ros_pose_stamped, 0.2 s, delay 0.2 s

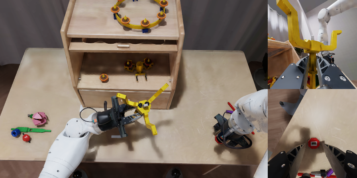R 364 -409 20, 0 0 -100, 83 56 0, 51. L 402 -78 222, 10 -91 41, -93 -24 -29, 18. Camera 94 -45 861, 52 -1 -85, -1 -100 0
right_pose: {position: {x: 0.3635, y: -0.4094, z: 0.0204}, orientation: {x: -0.469, y: -0.883, z: 0.000, w: 0.000}}
right_gripper: {position: 0.0509}
left_pose: {position: {x: 0.4020, y: -0.0776, z: 0.2217}, orientation: {x: 0.340, y: -0.424, z: 0.709, w: 0.450}}
left_gripper: {position: 0.0179}

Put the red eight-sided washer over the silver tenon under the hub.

right_pose: {position: {x: 0.3632, y: -0.4095, z: 0.0149}, orientation: {x: -0.471, y: -0.882, z: -0.002, w: -0.001}}
right_gripper: {position: 0.0506}
left_gripper: {position: 0.0000}
